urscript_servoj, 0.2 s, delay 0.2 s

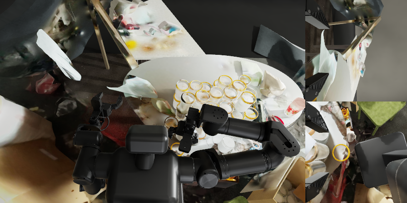R joints 37 -101 -58 -158 -22 4 90, 190 -179 154, 0 0 -100, 25 97 0, 101. L joints 6 7 14 -157 13 71 -10, 479 235 159, 96 -14 -26, -14 -99 1, 108. Camera -168 -27 1103, 53 1 -85, 3 -100 1
servoj([0.6433, -1.7648, -1.0076, -2.7663, -0.3758, 0.0659, 1.5763]) # right
rq_move(16) # right
servoj([0.1088, 0.1303, 0.2422, -2.7424, 0.2293, 1.2319, -0.1675]) # left
rq_move(0) # left

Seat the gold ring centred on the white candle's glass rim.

servoj([0.6660, -1.7782, -0.9539, -2.8977, -0.3471, 0.4778, 1.4752]) # right
rq_move(18) # right
